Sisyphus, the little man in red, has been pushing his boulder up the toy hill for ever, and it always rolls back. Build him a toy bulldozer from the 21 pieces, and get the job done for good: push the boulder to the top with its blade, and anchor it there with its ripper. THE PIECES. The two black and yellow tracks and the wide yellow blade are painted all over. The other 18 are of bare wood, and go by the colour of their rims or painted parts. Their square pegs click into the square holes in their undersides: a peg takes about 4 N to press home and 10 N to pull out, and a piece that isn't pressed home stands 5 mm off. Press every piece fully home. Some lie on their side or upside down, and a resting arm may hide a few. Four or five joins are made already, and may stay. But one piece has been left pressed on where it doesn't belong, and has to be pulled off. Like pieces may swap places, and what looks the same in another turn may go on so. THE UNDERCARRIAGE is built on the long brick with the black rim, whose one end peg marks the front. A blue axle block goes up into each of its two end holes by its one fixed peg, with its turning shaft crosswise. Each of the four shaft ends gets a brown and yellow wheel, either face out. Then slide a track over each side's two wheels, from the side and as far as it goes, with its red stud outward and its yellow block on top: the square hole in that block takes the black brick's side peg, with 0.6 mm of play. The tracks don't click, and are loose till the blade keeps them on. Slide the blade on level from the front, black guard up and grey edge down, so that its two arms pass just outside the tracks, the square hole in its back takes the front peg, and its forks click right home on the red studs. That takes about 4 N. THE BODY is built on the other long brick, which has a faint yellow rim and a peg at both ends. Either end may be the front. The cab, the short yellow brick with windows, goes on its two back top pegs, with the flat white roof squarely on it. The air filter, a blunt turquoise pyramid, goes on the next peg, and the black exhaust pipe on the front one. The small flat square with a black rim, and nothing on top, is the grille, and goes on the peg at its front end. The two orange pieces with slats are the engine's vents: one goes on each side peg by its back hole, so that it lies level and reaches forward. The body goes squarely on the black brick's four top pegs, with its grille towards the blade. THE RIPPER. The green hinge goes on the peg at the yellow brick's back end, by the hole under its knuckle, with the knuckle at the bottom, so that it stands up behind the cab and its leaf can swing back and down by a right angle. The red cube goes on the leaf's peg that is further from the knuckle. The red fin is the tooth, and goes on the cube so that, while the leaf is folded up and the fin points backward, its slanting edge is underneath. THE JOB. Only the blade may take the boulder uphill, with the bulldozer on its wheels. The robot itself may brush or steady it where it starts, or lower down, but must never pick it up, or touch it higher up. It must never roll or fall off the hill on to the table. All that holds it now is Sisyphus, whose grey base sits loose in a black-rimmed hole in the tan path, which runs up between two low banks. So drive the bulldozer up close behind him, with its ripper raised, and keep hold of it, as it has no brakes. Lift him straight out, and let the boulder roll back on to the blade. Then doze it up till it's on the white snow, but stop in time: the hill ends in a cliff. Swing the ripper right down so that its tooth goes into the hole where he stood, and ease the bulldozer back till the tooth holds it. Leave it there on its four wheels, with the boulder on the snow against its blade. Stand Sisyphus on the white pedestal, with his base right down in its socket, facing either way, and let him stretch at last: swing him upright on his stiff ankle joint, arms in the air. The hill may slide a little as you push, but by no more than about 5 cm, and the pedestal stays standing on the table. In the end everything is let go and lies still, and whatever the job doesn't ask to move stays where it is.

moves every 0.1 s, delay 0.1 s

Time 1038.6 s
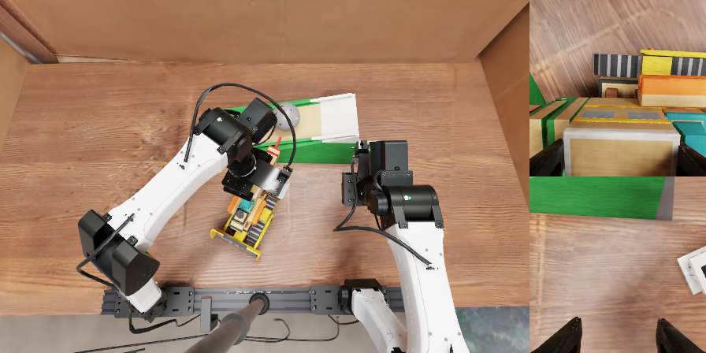C571 R550668306498591542600500503041 L493672307521597490456501410063

L508501493498502498490
L508499493498502497490
L508498493498502497490
L509497493499502497490
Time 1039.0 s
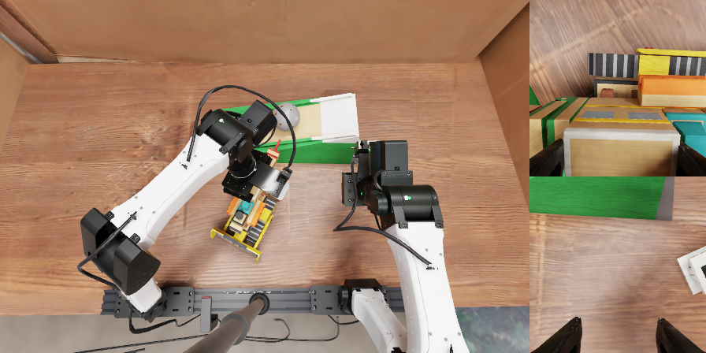C571 R550668306498591542600500503041 L492674306520597489456499410063

L509496494499501497490
L509496494499501497490
L509496494499501497490
L509496494499501497490
L509496494499501497490
L509496494499501497490
L509496494499501497490
L507496495499501497490
L505496497499500497490
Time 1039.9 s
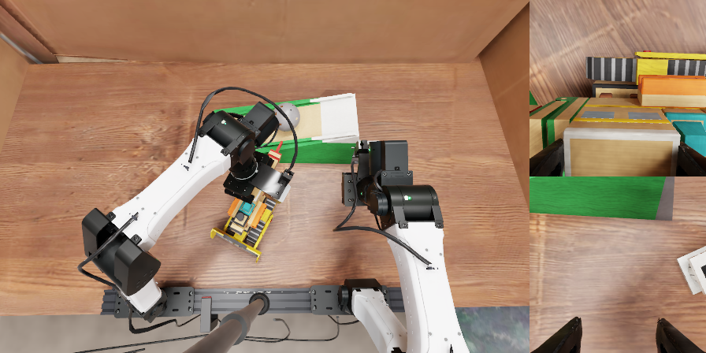C571 R550668306498591542600500503041 L493674305520597489455499411063

L504496498
L503496498
L502496499
L502497499
L502496499
L502497499
L502497499
L502496499
L502497498
L502497499
L502497499
L503498498
L504499497499500498490
L503500497
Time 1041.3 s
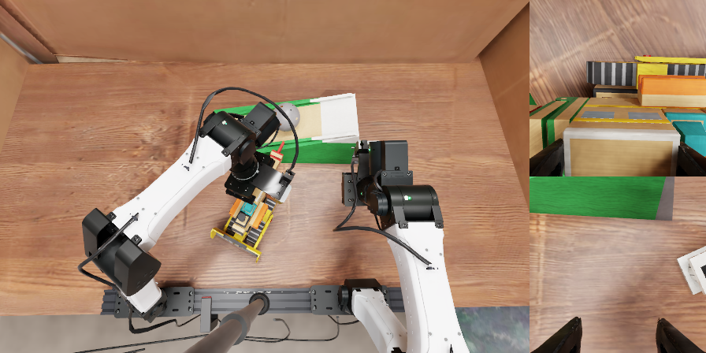C571 R550668306498591542600500503041 L494674305521597488454499411063

L502500497
L502500497
L502500497
L502500497
L502500497
L502500497
L502500497
L501500497
L501500497
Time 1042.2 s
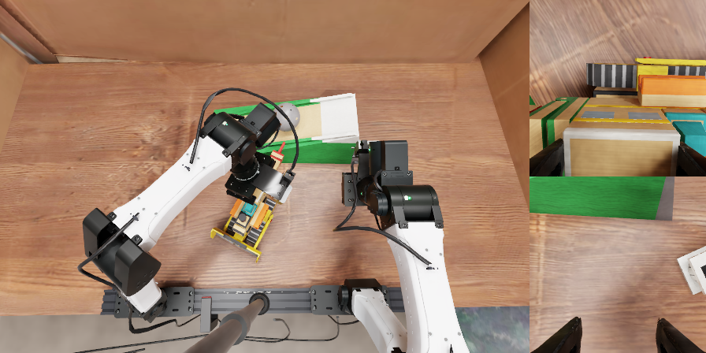C571 R550668306498591542600500503041 L495674305522597488454500411063

L501500498
L501500498
L502500498
L501500498
L501500498
L502500498
L501500498
L503500496
L504501495
L504501495
L504501495
L504503495
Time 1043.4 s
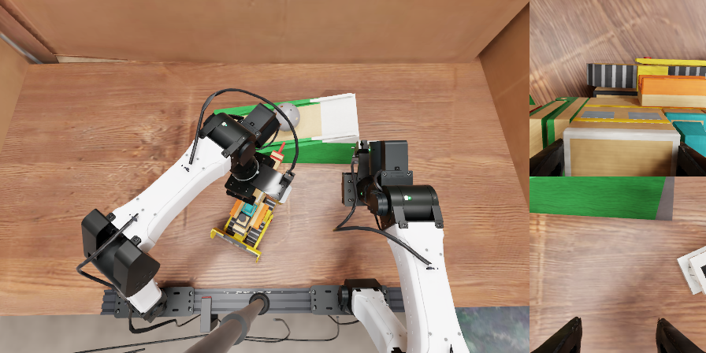C571 R550668306498591542600500503041 L495674305522597488454500411063

L503504496
L504505497499500500490
L504507498
L505507497
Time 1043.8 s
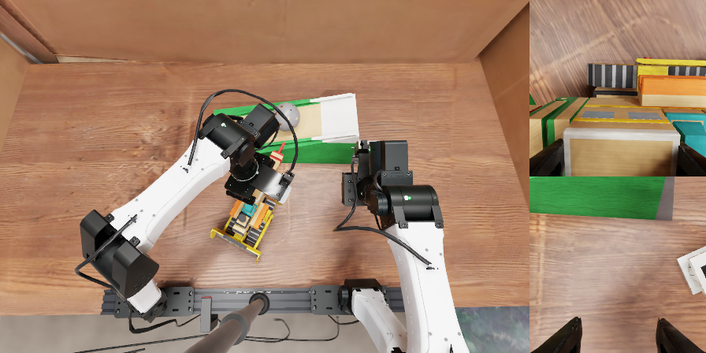C571 R550668306498591542600500503041 L495674305523597489454500411063

L505507495
L502507493
L500507492
L499507494497500502490
L499508497497500502490
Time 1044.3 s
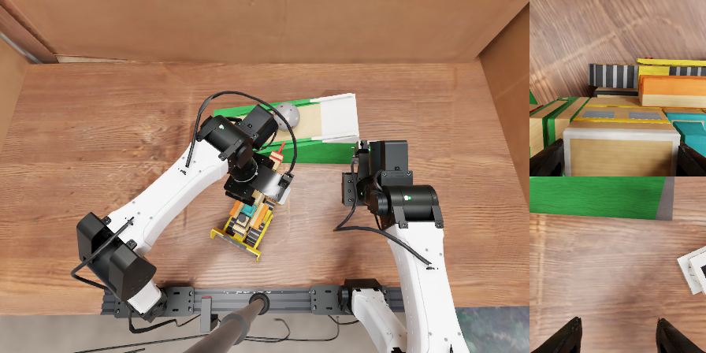C571 R550668306498591542600500503041 L494674305523597490454502411063

L502508500497500502490
L505508502497500502490
L507508501497500502490
L508508499497500502490
L505508497497500502490
